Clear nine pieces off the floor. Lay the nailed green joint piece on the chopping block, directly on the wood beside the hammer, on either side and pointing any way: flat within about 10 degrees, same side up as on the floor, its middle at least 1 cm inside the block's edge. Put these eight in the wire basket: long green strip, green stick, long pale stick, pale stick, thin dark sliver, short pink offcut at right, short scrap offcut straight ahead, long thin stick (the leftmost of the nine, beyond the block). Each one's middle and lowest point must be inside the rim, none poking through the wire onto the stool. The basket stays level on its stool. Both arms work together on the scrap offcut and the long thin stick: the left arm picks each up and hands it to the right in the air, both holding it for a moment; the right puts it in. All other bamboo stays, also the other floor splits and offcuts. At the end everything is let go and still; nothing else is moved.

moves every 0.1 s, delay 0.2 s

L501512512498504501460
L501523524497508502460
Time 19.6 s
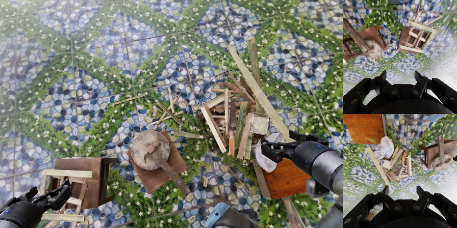C574 R581640275490586550403501478088 L417644238491589545402501479087

L502541543495514504460
L503548551494517505464
L504555557493519505481
L504555556493519504487
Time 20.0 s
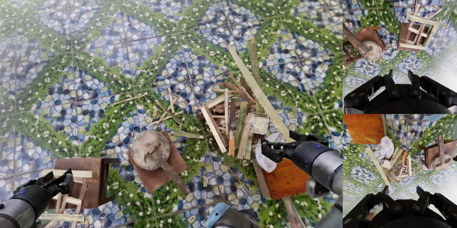C574 R581640275490586550403501478088 L418653248493590542401497490049

L503556557493519504500
L503555557493519504500
L503553558494519503500
L503553557494519503500
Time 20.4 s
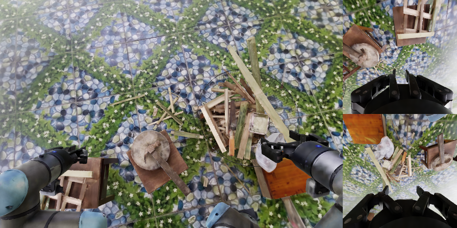C574 R581640275490586550403501478088 L419674268497594535402492515032

L503555557495520502500
L503555557495520502500
L503555557495520502500
L504554558495519502500
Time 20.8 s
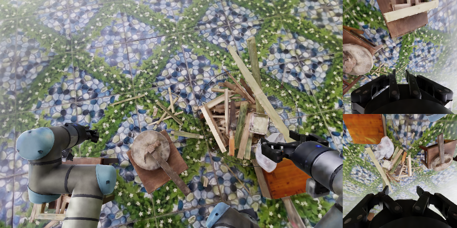C574 R581640275490586550403501478088 L420693289502596529409490539032

L504555557495520501500
L503555557496520501500
L503556556496520501500
L503557554496519500500
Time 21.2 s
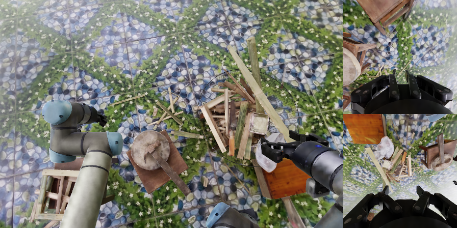C574 R581640275490586550403501478088 L421713310507597521421492561032

L503558554496519499500
L502559553497519499500
L503562551497518500500
L503562549497518499500
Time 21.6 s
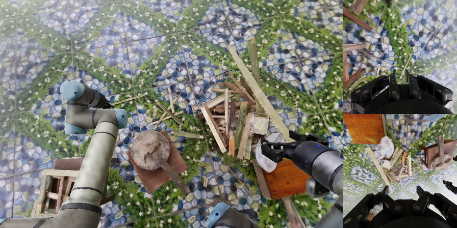C574 R581640275490586550403501478088 L422733329511598515439495579032

L503565545497516499500
L502568542498515498500
L501569533498512499500
L501569527499510499500
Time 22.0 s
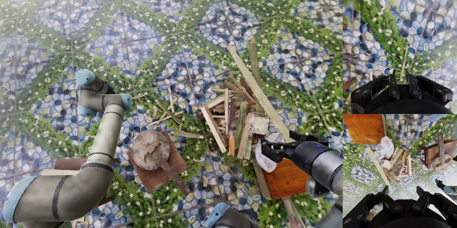C574 R581640275490586550403501478088 L423756347515599509457498590032

L501558516499506500500
L501548510500503500500
L500526503
L500512502
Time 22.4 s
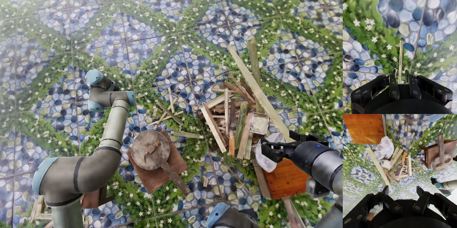C574 R581640275490586550403501478088 L423778356516599506468500595032

hold
hold
hold
hold
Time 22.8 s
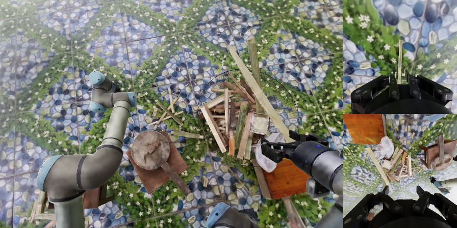C574 R581640275490586550403501478088 L423783357516599506468500595032

L501513500500501499500
L501525500
L501531500
L499526500500501500500
L499519500
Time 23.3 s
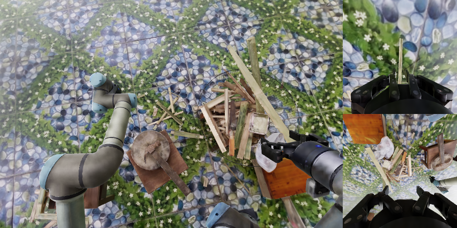C574 R581640275490586550403501478088 L424788357517598505469500595032

L499515500
L499508500
L499504500
hold
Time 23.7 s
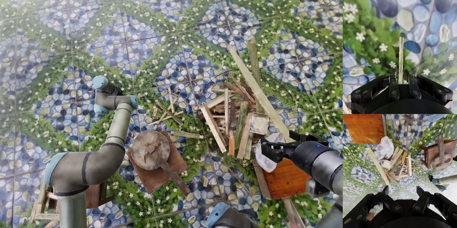C574 R581640275490586550403501478088 L424795356517598505470500595032

hold
L499500500500500500468
L499500500500500500468
L499500500500500500470
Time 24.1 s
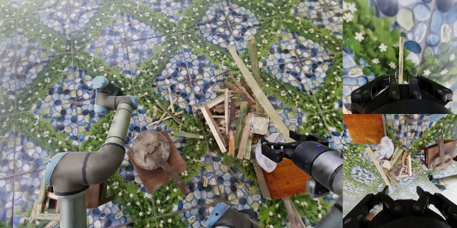C574 R581640275490586550403501478088 L424796356517598505470500595031

L500500500500499500487
L500500500500499500488
L500500500500500500488
hold
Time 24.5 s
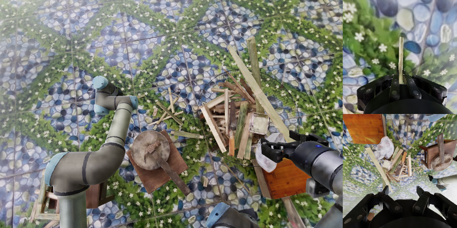C574 R581640275490586550403501478088 L424796357517598505469500595012

hold
hold
hold
L500487500
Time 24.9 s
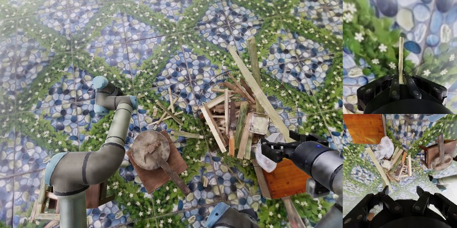C574 R581640275490586550403501478088 L424796357517598505470500595012

L500473500
R490506509498493497460 L507448498
R481512518496487494460 L513433496
R466522533494476491460 L528427490
R459526540493471489463 L538431487
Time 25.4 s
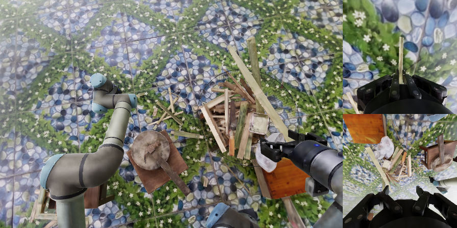C574 R580641277489587548404503474079 L425785356517598505470501595012

R452530546492466489478 L548436483
R452529546492465490489 L551439482
R453530546492465492500 L554442480
R453530545493464493500 L555444480500500499490
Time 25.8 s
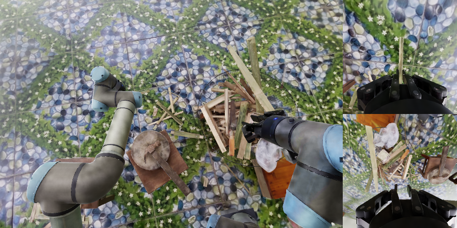C574 R565651290486592535420510440034 L438761351517598505470501595012

R453531544493464494500 L556445479
R452531544493464496500 L557446479
R453532544494465498500 L558446478501500499490
R452532544494465499500 L557447478
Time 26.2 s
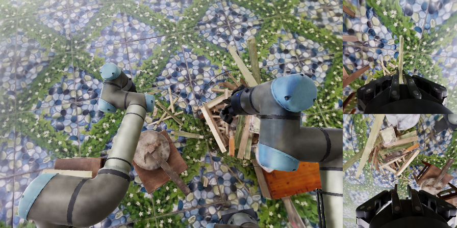C574 R548662306482596519456509411034 L458742343518598504469501595012

R453534543495465500500 L557447477
R453537542495465501500 L558447478
R457541536496470503500 L556448478501501499490
R460542530497474503500 L554451479
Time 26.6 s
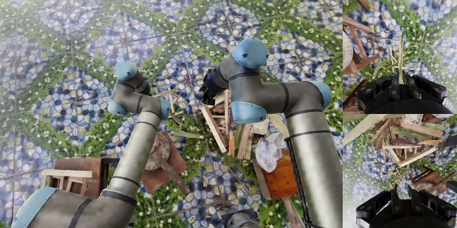C574 R530673322478597503498503400034 L478723336519598505469501595012

R471540518498483502500 L544459483
R479535511499489501500 L536467486
R491520504499496501500 L519480494
R496510501 L509489498
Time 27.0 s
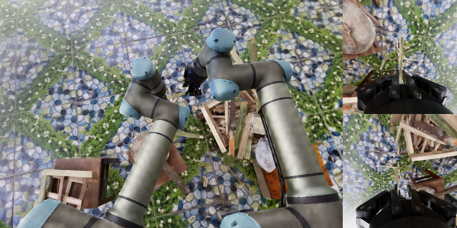C574 R518688332476597493528500404034 L496708328519598505470501595012

L501497501
hold
hold
hold
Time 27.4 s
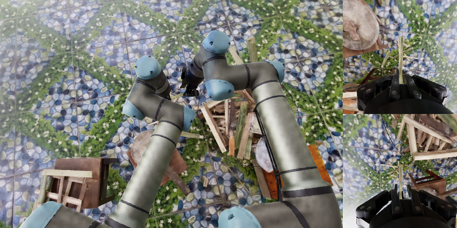C574 R516691332475596491530499405034 L500704327519598505470501595012

hold
R497512500
R494524500
R491531500
R491529500
R493523500
R495519500
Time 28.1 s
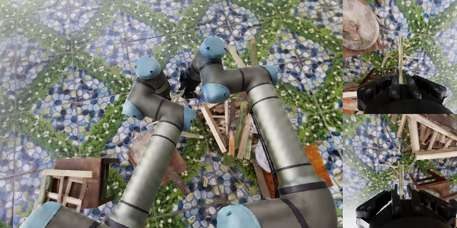C574 R514699332475596491530499405034 L500704328519598506470500595012

R497511500
R498505500
R499501500500501500467
R499500500500501500467
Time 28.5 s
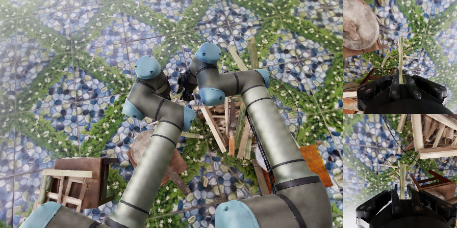C574 R513705332475596491530499405034 L500704328519598506470500595012

R499500500501500500469
R499499500501500500484
R499499499501500500486
R500499499500501500486
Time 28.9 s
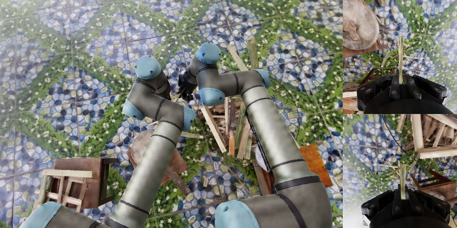C574 R513705332475597492530499404014 L500704328519598506470500595012

R500499499500500500486
R499500500
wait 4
L500500500500500500521
L500500500500500500521
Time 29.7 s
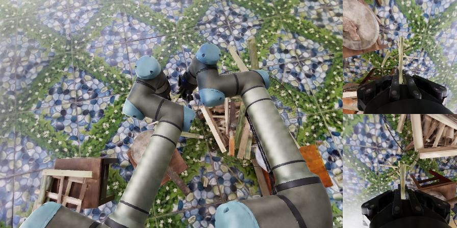C574 R513705332475597492529500404014 L500704327519598506470500595012

L500501500500500500521
L500501500500500500510
L498491499
L495482498
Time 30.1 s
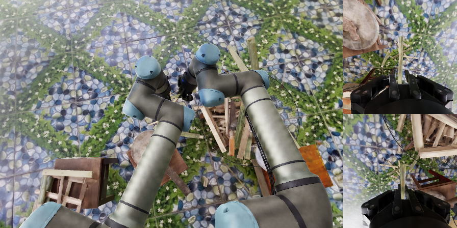C574 R512705332475597492530500404014 L500704328520598506470500595033

R512498497 L491482499498496500500
R522495495 L487490500496492501500
R543494489500501501490 L482505501493485503500
R554494486 L478516501491482505500
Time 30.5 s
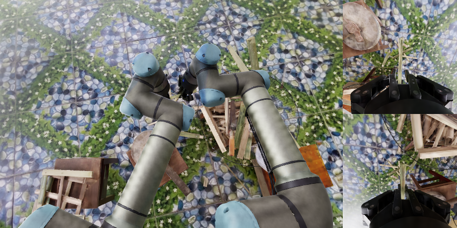C574 R514705332475597492529500404014 L498699327519598505468501595033

R566496483499502503490 L476541503489478506510
R567496483499502503490 L477558503489476506510
R568499482499503504490 L479572504489475507509
R568500482499502503490 L479572503490475508500
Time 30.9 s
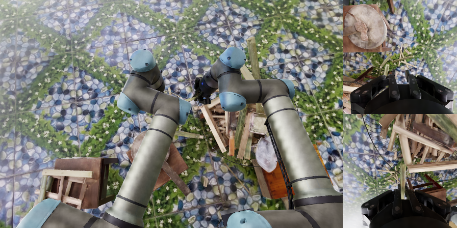C574 R534703327473596492528500404014 L491706328514599498447509584038

R568503483499502503490 L480573504490476509500
R568504483499502504490 L481572504491476509500
R567509483499503504490 L482572504492477509500
R565512483499503504490 L482572504492478509500
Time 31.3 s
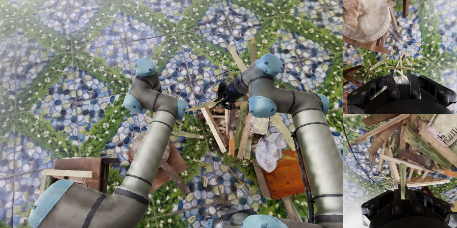C574 R559704321469595491525499403014 L484731329506599489423512562043

R550521486499502503490 L482572504493479509500
R536527490 L483573503493480509500
R516529495 L486569502495483508500
R507527498 L488566502496486507500
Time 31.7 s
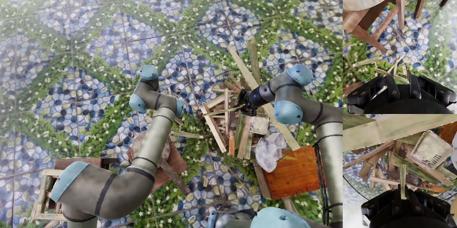C574 R580709316464593491522499403014 L478757330499598480408507538043

R500516499 L492554501497491505500
R500507499 L494545500498494503500
R500500499500500501515 L497524500
R500500499500500501515 L497512499
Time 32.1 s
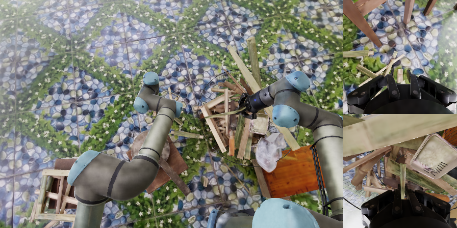C574 R583717316464593491522499402014 L475778331495597475403501523043

R499500499500500501515 L498502500
R499501499500500500507 L498502499
L498502499
L498502499
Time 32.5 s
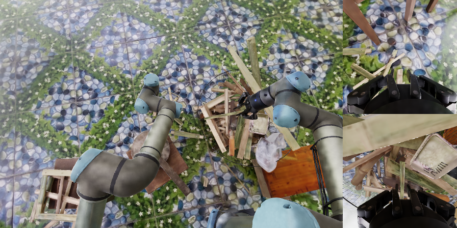C574 R583717315463593491522500402029 L475782331495597475402501521043

R502484501 L499502499
R503468501
R503455501
R502455500
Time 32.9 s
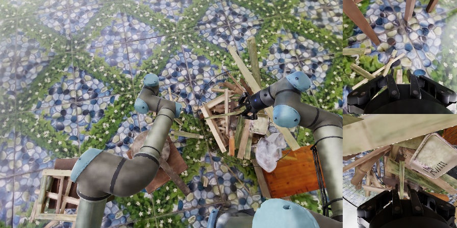C574 R583715315463593491522499402030 L474783331495597475402501521043

R501472501
R501488501
hold
hold
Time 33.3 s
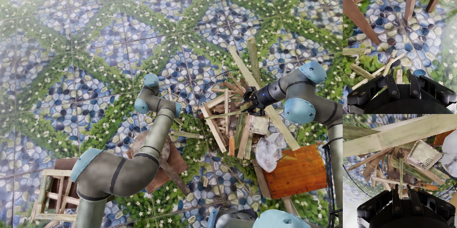C574 R583702315463593491522500402030 L474783331495597475402501521043

L500512500500501501500
L501524499500502501500
L501529499
L502524501
L501518501
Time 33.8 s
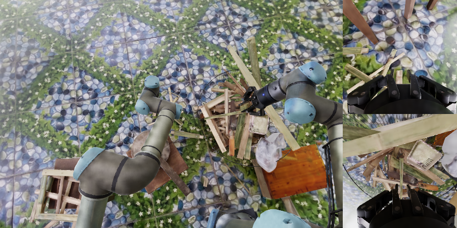C574 R583702316463593491522500402030 L474788331494596474403500522043

L501514501
L501507501
L501502501
hold
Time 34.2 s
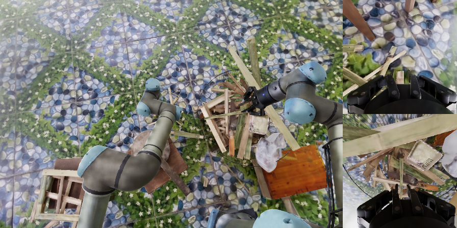C574 R583702316463593491522500402030 L474795330494596474403500523043

hold
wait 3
L500498501500501500460
L500498501500501500460
L500499501500501500460
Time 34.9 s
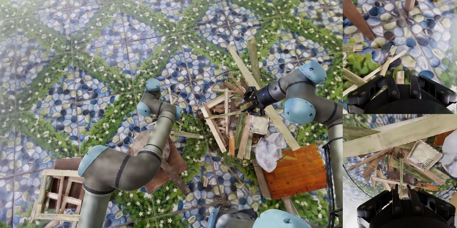C574 R583702315463593491522500402030 L475795331494596474403500523042

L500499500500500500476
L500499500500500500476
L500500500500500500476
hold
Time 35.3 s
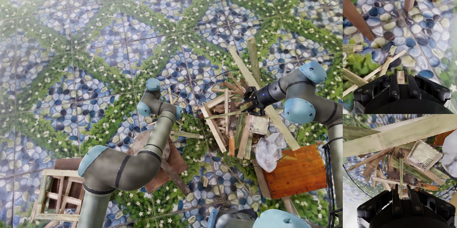C574 R583702315463593491522500402030 L475795331494596474403500524024

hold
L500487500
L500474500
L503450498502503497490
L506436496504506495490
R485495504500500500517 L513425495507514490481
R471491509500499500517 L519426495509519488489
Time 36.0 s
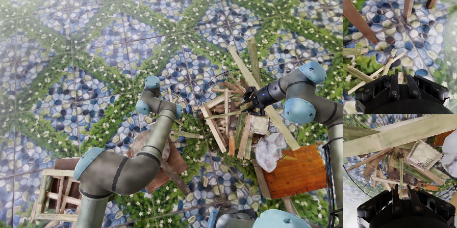C574 R583702315463593491522500402030 L475784330495597476403501525015

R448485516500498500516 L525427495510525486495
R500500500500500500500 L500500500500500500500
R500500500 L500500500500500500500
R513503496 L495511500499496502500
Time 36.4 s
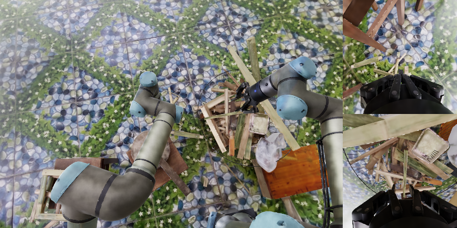C574 R573699319463593491523500403047 L481758329504599486412510546001

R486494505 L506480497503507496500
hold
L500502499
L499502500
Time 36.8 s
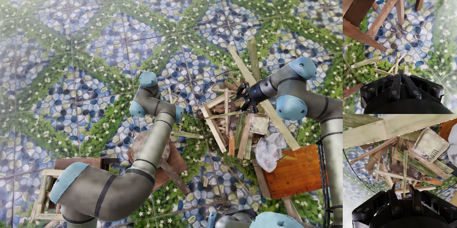C574 R575699318463593491522500403047 L481759329504599486411510545001

L499502500
L496515503499500503540
L492528506498499505540
L487545510497499508540
L485552511497500509527
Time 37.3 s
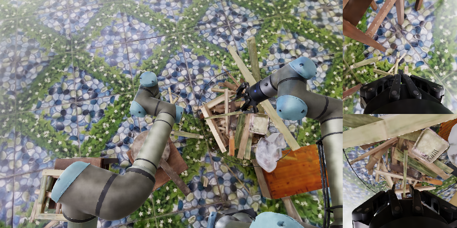C574 R575699318463593491522500403047 L480762329502599485411509545009

L486548510497500508514
L490540506498500506500
L496521503
L498509501
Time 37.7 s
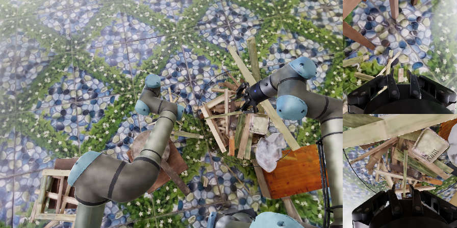C574 R575699318463593491522500403047 L475779333492598481410501544043

hold
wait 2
L501512501500501500500
L500524501500502500500
L500530500
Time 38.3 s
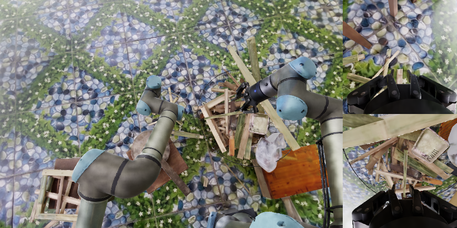C574 R575699318463593491522500403047 L474783333490598481410500544043

L500525500
L500519500
L500515500
L500509500
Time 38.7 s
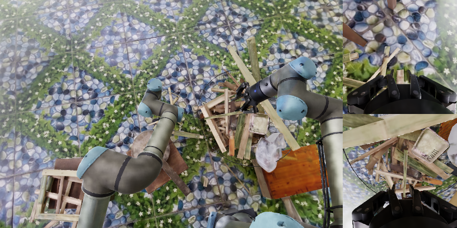C574 R575699318463593491522500403047 L474792333490598481411500546043

L500504500
hold
hold
hold
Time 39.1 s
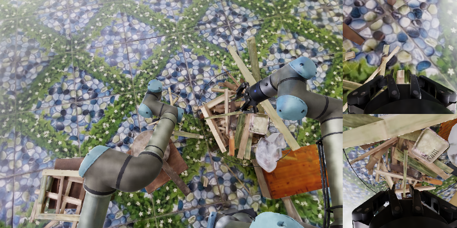C574 R575699318463593491522500403047 L474795334490598481411500546043

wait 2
L500501500500501500460
L500501500500501500460
L500501500500501500460
L500501499500500500476
L500501499500500500476
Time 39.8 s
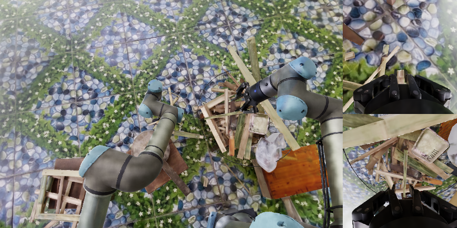C574 R575699318463593491522500403047 L474795334490598481412500547024

L500501499500500500476
hold
hold
L500487499
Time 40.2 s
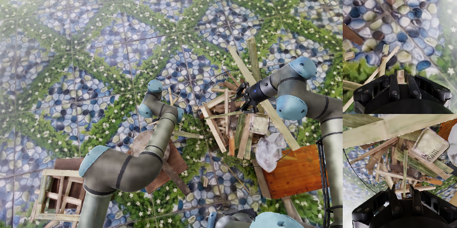C574 R575699318463593491522500403047 L474795333490598481411500547024

L500474499
L503448499501502498490
L507433499503505496490
R488497504500499500500 L515423495505511492490
R476494507 L520423494506515489490
R456489513500497500500 L526423494508519487490
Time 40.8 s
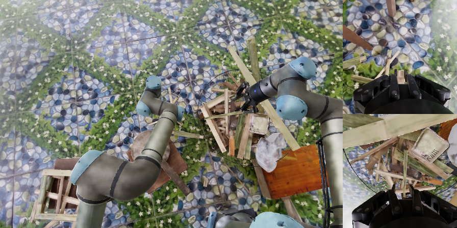C574 R575699318463593491522500403047 L476778333492598483413502550024

R446487516 L528424495508520487490
R438485518499497501500 L531425495509522488490
R438486518499498501500 L531425496509522488490
R437486518499497501500 L533425496510523489490
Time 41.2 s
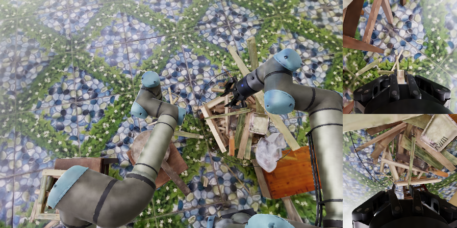C574 R559695323464593490525500403047 L485751330504600492428509569024

R437487518 L534426496510522489490
R440490516500497501500 L536431497511521491490
R444494515 L536434498510520492490
R456503510 L533448500509516495490
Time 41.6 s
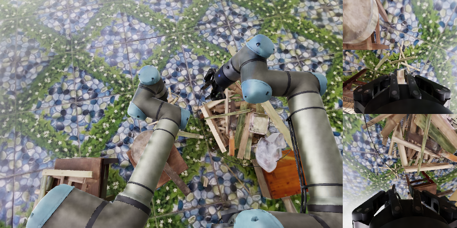C574 R536689329463592489528500404047 L497725329517599501451508587024

R466510506499499500500 L528458502507513496490
R483511502 L516478502504507498490
R492506501 L507488502502503499490
L501497500
